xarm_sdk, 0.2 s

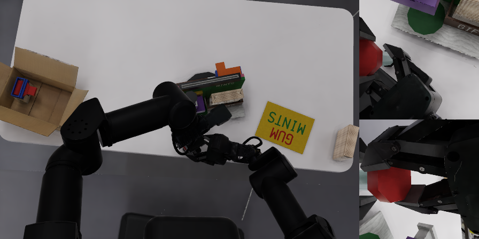R 360 14 52, 8 88 -47, 100 -9 -1, 47. L 362 18 103, 0 0 -100, -77 -64 0, 48. Camera 130 17 1420, 22 3 -97, 14 -99 0
right.set_servo_cartesian([359.7, 13.6, 51.8, -179.2, -61.8, 84.1])
right.set_gripper_position(378)
left.set_servo_cartesian([362.1, 18.5, 102.9, 179.9, -0.1, -49.9])
left.set_gripper_position(381)

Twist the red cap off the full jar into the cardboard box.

right.set_servo_cartesian([361.7, 17.0, 50.7, -180.3, -61.8, 84.5])
right.set_gripper_position(35)
left.set_servo_cartesian([362.3, 18.7, 102.9, 179.9, -0.1, -50.0])
left.set_gripper_position(30)
